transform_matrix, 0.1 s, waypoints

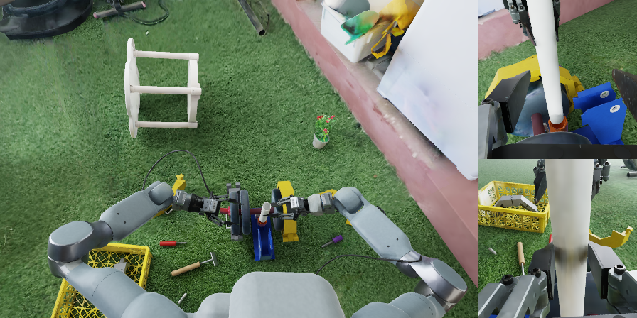R 389 -19 336, -7 96 -29, 99 10 10, 28. L 374 77 341, -12 -95 -28, -97 17 -15, 71. Camera 63 58 1472, 43 2 -90, 3 -100 -1
right matrix: -0.122 0.990 -0.068 0.389 0.276 0.099 0.956 -0.019 0.953 0.098 -0.285 0.336; gripper: 0.028
left matrix: -0.188 -0.975 -0.123 0.374 -0.253 0.168 -0.953 0.077 0.949 -0.148 -0.278 0.341; gripper: 0.071

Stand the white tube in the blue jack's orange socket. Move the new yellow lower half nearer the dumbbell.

right matrix: -0.118 0.991 -0.068 0.389 0.276 0.099 0.956 -0.018 0.954 0.094 -0.285 0.336; gripper: 0.000
left matrix: -0.186 -0.975 -0.121 0.375 -0.251 0.167 -0.954 0.077 0.950 -0.147 -0.276 0.341; gripper: 0.070
